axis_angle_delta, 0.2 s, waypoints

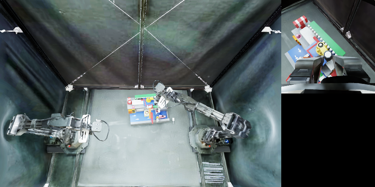R 241 -108 228, 35 54 -77, 82 -57 -2, 16. L 3 283 253, 0 -30 -95, 100 -1 0, 0. Camera -204 28 1219, 43 -3 -90, -1 -100 3

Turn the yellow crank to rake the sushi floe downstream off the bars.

right position: 0.7 -0.1 0.5; rotation: 0.74 -0.66 -0.12 0.6; gripper: 0.9
left position: 0.0 0.0 0.0
